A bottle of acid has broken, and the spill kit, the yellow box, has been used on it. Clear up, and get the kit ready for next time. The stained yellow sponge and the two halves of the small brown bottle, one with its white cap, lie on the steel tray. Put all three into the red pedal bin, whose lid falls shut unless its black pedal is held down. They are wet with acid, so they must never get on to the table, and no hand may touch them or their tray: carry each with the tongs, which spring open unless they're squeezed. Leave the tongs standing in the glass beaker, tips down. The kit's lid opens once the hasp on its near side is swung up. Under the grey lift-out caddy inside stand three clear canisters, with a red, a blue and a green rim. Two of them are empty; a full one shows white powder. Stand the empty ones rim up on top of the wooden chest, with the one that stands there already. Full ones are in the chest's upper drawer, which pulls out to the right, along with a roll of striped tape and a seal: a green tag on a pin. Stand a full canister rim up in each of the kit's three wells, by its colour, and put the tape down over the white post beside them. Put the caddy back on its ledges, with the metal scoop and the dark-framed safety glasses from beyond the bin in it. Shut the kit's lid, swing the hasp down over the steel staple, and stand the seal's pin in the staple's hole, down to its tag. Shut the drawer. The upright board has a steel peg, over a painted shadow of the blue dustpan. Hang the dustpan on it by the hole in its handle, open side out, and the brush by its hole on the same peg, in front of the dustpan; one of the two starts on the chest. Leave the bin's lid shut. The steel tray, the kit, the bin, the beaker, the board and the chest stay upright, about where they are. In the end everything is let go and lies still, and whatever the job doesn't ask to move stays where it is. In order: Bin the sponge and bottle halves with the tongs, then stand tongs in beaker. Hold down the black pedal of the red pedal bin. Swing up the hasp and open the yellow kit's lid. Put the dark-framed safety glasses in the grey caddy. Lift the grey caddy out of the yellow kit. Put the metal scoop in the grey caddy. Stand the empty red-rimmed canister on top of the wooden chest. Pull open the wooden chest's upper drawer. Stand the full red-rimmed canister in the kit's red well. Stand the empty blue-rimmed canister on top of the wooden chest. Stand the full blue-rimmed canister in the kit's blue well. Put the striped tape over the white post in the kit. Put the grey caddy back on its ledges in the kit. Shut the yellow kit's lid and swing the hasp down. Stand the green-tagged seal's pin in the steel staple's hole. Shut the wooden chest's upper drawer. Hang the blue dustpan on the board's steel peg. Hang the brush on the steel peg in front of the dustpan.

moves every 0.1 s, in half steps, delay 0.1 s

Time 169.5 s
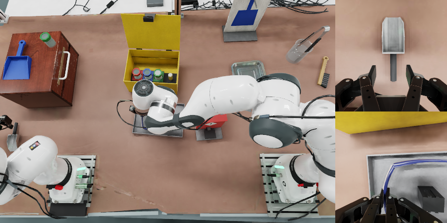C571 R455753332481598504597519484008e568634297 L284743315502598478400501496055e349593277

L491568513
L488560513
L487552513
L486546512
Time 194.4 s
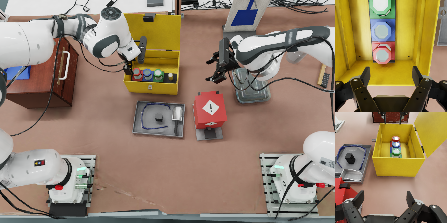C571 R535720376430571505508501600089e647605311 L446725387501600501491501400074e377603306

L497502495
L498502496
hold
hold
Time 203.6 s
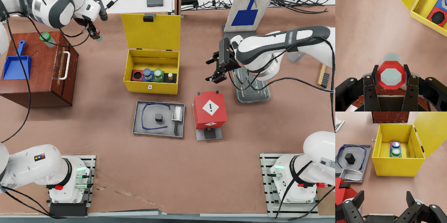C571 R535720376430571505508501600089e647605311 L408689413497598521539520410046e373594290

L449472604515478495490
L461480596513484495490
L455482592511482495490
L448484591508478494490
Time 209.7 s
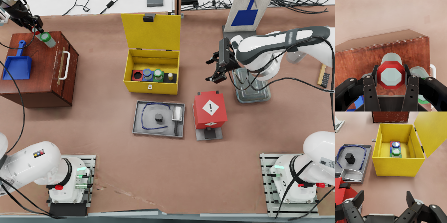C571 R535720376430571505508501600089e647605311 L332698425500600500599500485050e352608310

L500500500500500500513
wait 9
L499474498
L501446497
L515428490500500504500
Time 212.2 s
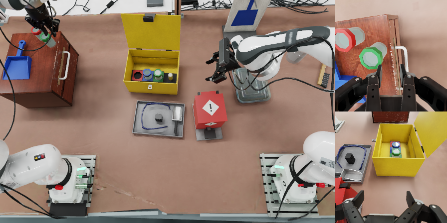C571 R535720376430571505508501600089e647605311 L358689411479598498597521490034e366597296

L560502441509492518500
L558502437508490521500
L564504432509490522500
L553502440507492519500
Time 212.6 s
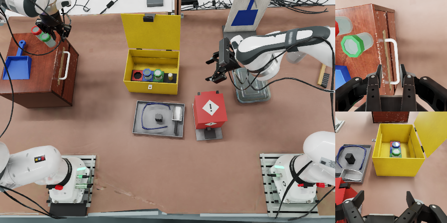C571 R535720376430571505508501600089e647605311 L370690404469595498595531494034e370595292

L550510434506492521500
L544518428505490524500
L535518435505490522500
L516540438505490522500
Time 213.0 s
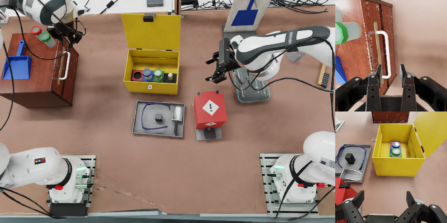C571 R535720376430571505508501600089e647605311 L379693398460592498592540496034e374594290

L492556444505492524500
L480554452505492520500
L468564463505494515500
L461572475506496512500
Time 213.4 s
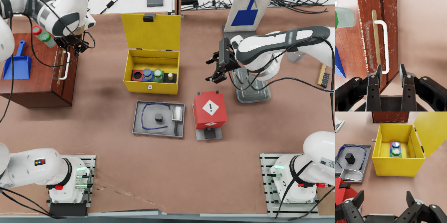C571 R535720376430571505508501600089e647605311 L378700391450587497587550498034e375594290

L458572483507496510500
L455578487505496509500
L455580487505496509500
L459574489505496506500
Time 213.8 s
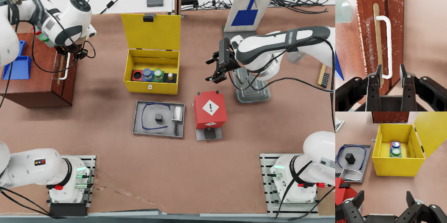C571 R535720376430571505508501600089e647605311 L371709390444583498583556499034e374595293

L465568489506496504500
L468560489505496502500
L468554489505496502500
L472548489506498499500
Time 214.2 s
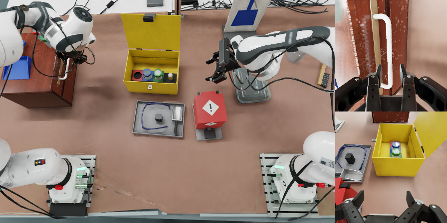C571 R535720376430571505508501600089e647605311 L365718390442581497581558499034e372597297

L475546490506498499500
L478540488505498497500
L481536489505496497500
L486530489505496497500
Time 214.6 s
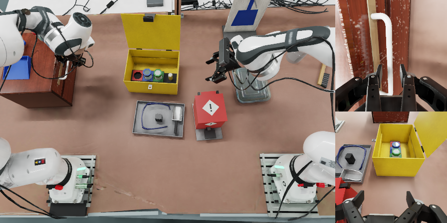C571 R535720376430571505508501600089e647605311 L362723390442581498581558499034e371598299

L488528490506498499500
L493522490506498499500
L496518488505498497500
L498514487505498497500
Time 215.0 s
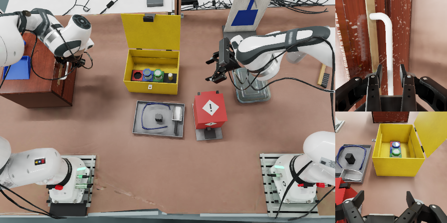C571 R535720376430571505508501600089e647605311 L361725390442581498581558500034e371599300

L496512488505498497500
L512512489
L528512488
L541510488
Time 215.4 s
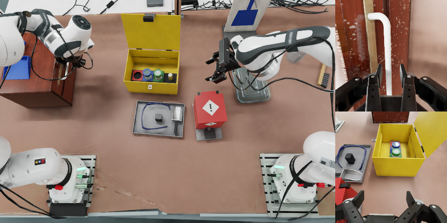C571 R535720376430571505508501600089e647605311 L361725390442582498582558500034e371599300

L554508491
L576508491
L592510492e536510513
L579508492e532510515
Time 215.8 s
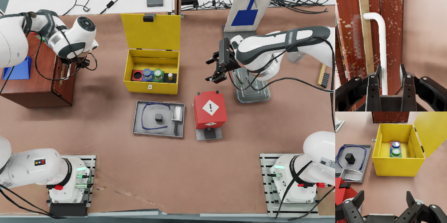C571 R535720376430571505508501600089e647605311 L369726390442582501582558500034e373599301

L588510492497494499500
L592510492497492499500
L586510492496492497500
L593512493496492497500
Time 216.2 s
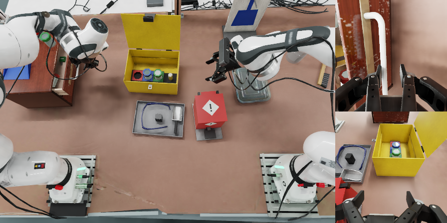C571 R535720376430571505508501600089e647605311 L380726390441581502581559500034e377600302

L602512493496492497500
L595512492496492497500
L600512494496492496500
L602512493497492495500
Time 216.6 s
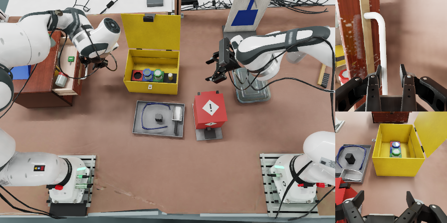C571 R535720376430571505508501600089e647605311 L392727390441581502581559500034e380603306

L580510493497492495500
L572510493496494497500
L568510493496494497500
L555510493496492496500
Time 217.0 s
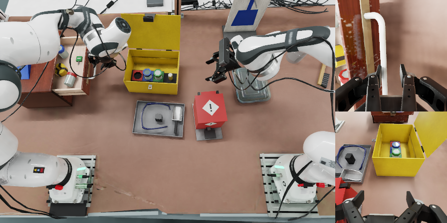C571 R535720376430571505508501600089e647605311 L401727390441581502581559500034e383605308

L556510492496492496500
L556510492496492496500
L549510491496492497500
L549510491498494496500
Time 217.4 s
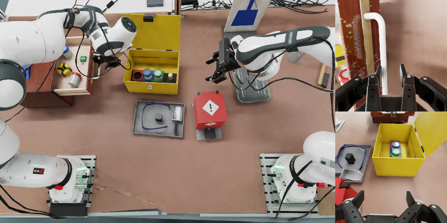C571 R535720376430571505508501600089e647605311 L406727390441581501581559500034e384607310

L546508490498494496500
L543508492497494495500
L540508491496494496500
L539508489496494496500
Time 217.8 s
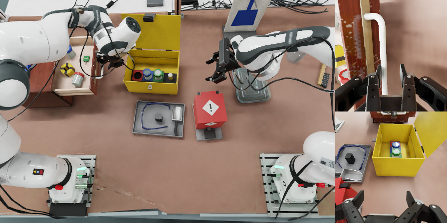C571 R535720376430571505508501600089e647605311 L410727391441581502581559500034e386608311

L537508488496494497500
L537508488496494497500
L537508488496492497500
L532508488496492497500
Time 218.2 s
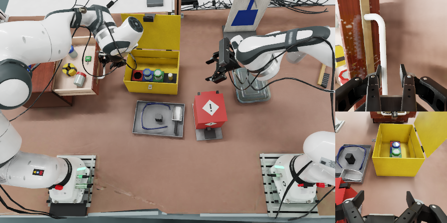C571 R535720376430571505508501600089e647605311 L412727391441581502581559500034e387609312

L528508488496494497500
L523508488496494496500
L521508487496494496500
L521508487496494496500
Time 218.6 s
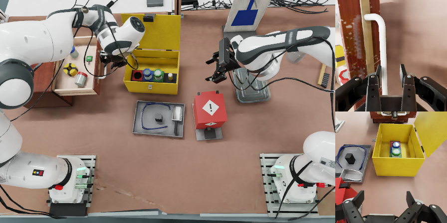C571 R535720376430571505508501600089e647605311 L413727391441581502581559501034e387609312

L521508487496494496500
L519508488496494497500
L514508488
L507506492
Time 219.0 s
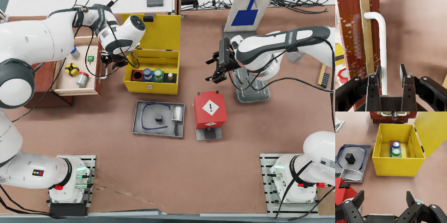C571 R535720376430571505508501600089e647605311 L416728390442582499582558502034e388610313

L502504495
L501502497
L501502497
L501502497
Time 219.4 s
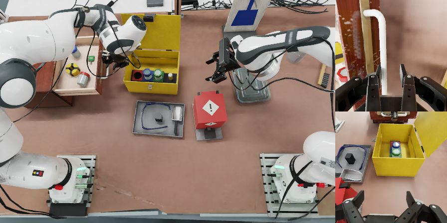C571 R535720376430571505508501600089e647605311 L416728390442582499582558502034e388610313

L494488496
L485472496
L498446496500500496500
L513418498501502493500
L500388496497502486536
L482368491495504482536
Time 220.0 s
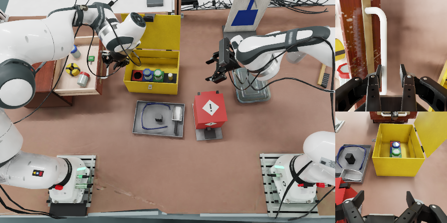C571 R535720376430571505508501600089e647605311 L418725389445583496583555503035e388609312

L437356482492502475534
L399354477488500468520
L402392478491502478506
L392426467492502479500
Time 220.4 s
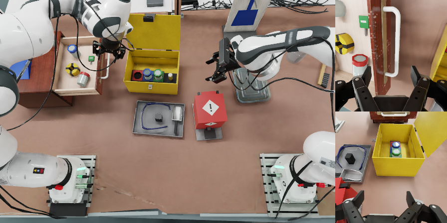C571 R535720376430571505508501600089e647605311 L413705389461591489592540503070e382601302

L398458458492504479500
L401474454490504476500
L389486458492502475500
L381494459492502475500
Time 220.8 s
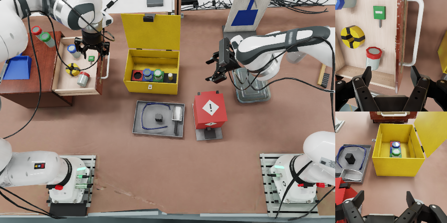C571 R535720376430571505508501600089e647605311 L404701385472594481596529501070e377596295

L389500462495502478500
L395504461496502479500
L405506463497502481500
L424502469500502487500
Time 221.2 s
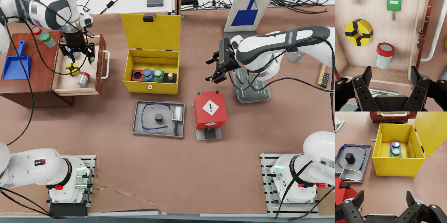C571 R535720376430571505508501600089e647605311 L391702381486596474599515502070e373594291

L431500470501502488500
L436498472502504490500
L444496474503504492500
L444494474504504494500
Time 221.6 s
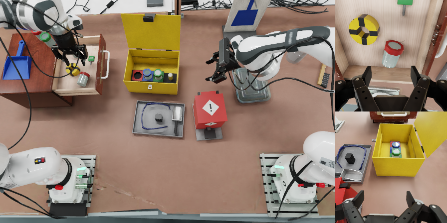C571 R535720376430571505508501600089e647605311 L384704379495595470600506503070e371594290

L449492474503504496500
L452492475503504496500
L453492474503504496500
L455492473503504496500
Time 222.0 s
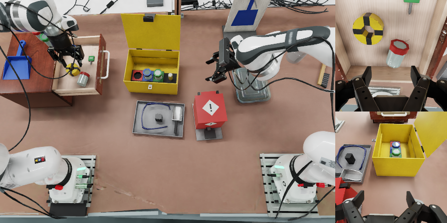C571 R535720376430571505508501600089e647605311 L381705378498595469600503504070e370594290

L458492474
L458490474504504498500
L460490473504504498500
L463490476
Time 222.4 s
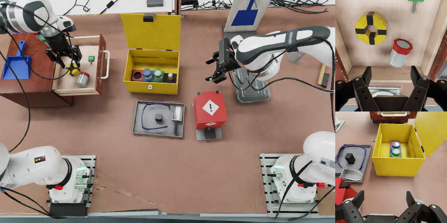C571 R535720376430571505508501600089e647605311 L378706377501595468600500504070e369594290

L466488477
L470488477
L472488476
L472488476
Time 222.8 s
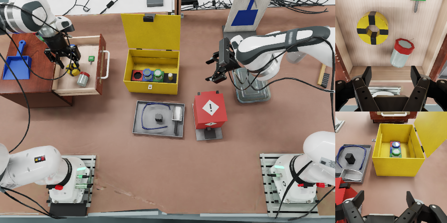C571 R535720376430571505508501600089e647605311 L377706377502595468600499504070e369594289

L473488478
L474488480
L480488488
L490492494
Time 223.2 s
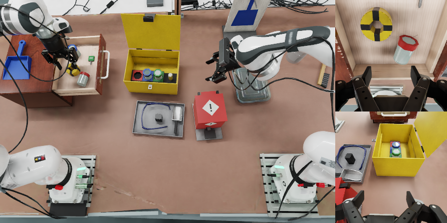C571 R535720376430571505508501600089e647605311 L375705375502595468600499503070e369593287

L497498499
hold
L503504505
L503504505
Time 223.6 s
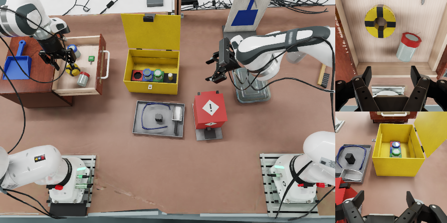C571 R535720376430571505508501600089e647605311 L374704374501596470600500502070e370592284

L501504506
L501504506
L501504506
L501504506
L512508510494506501500
L524514512487514502500
L538518517481522503500
L548520520477528503500
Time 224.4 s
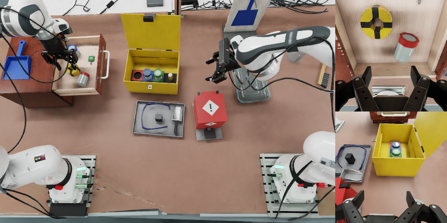C571 R535720376430571505508501600089e647605311 L377705374499595468600500497070e370593287

L548520523477528503500
L541520524477528503500
L528528520480522501500
L519534515483516502500
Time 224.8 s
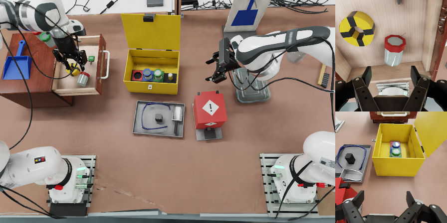C571 R535720376430571505508501600089e647605311 L384710376493592460599500484070e369597296

L507542510487510502500
L499546507492506502500
L496544506495504503500
L496542509
